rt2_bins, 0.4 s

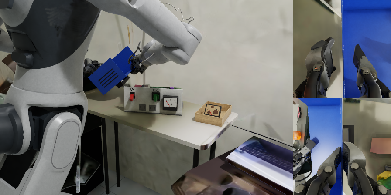R 482 102 154, 31 82 -48, 32 -57 -76, 2. L 411 269 135, 88 -12 -46, 24 -72 65, 29. Camera -517 -756 445, 75 58 -32, 61 -79 0

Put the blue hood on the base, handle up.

0 129 128 130 127 127 128 255 114 141 147 128 128 127 192
